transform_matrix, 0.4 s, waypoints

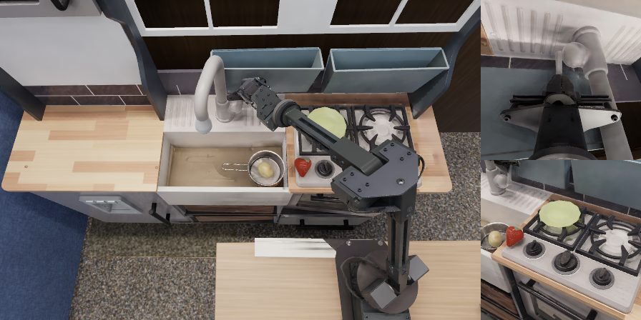R 409 265 82, 57 23 -79, -24 96 11, 1. Camera 0 249 700, 36 4 -93, 1 -100 -3
matrix: -0.784 -0.240 0.573 0.409 -0.126 0.965 0.231 0.265 -0.608 0.108 -0.786 0.082; gripper: 0.001

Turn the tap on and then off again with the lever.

matrix: -0.784 -0.240 0.573 0.410 -0.126 0.965 0.231 0.264 -0.608 0.108 -0.786 0.083; gripper: 0.020
